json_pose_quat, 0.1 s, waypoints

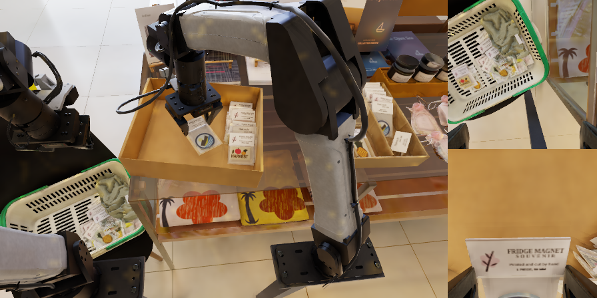R 310 13 82, -5 -2 -100, 46 -89 0, 61. L 259 276 101, 21 -4 -98, -4 -100 3, 77. Camera -94 8 572, 56 -9 -82, -10 -99 4
{"right": {"position": [0.310, 0.013, 0.082], "rotation": [0.004, 0.972, 0.235, -0.026], "gripper": 0.061}, "left": {"position": [0.259, 0.276, 0.101], "rotation": [0.019, 0.994, -0.017, 0.104], "gripper": 0.077}}

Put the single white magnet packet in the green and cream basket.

{"right": {"position": [0.299, -0.022, 0.128], "rotation": [0.006, 0.973, 0.227, -0.034], "gripper": 0.056}, "left": {"position": [0.257, 0.256, 0.116], "rotation": [0.008, 0.996, 0.019, 0.082], "gripper": 0.076}}
